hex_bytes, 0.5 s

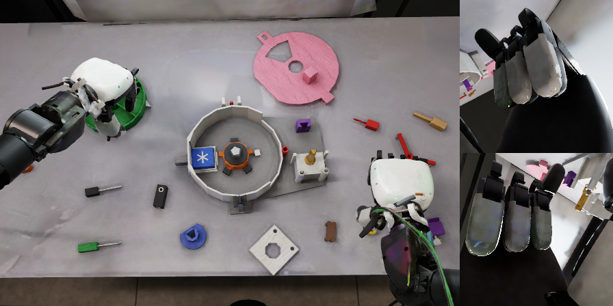R 233 768 183, -41 88 25, -34 11 -94, 40, tips 33 102 73, 36 39 80, 25 72 2, 41 69 -11, 56 66 -23. L -238 758 345, 48 86 -19, 28 5 96, 34, tips 28 -103 74, 32 -48 81, 11 -76 7, 25 -76 -5, 41 -76 -18. Camera 856, -3 94 33, 100 3 0

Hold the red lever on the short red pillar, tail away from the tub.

95F7B17FF933A24A939BE8008008008008008008008008008008008008008008009D78D46016CFA7357A8F57FE7F480280080C804800800800800800800800800800
